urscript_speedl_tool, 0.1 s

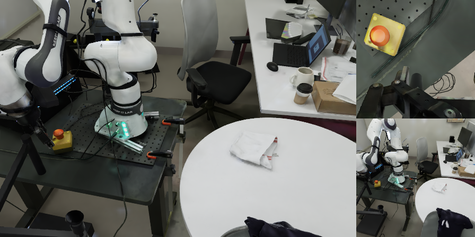R -459 710 738, 18 97 14, 58 1 -82, 84. Camera 984, -1 64 77, 100 1 0

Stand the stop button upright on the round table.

speedl(in_tool([0.011, -0.235, 0.071, -0.12, 0.01, 0.62]), a=5)
rq_move(0)
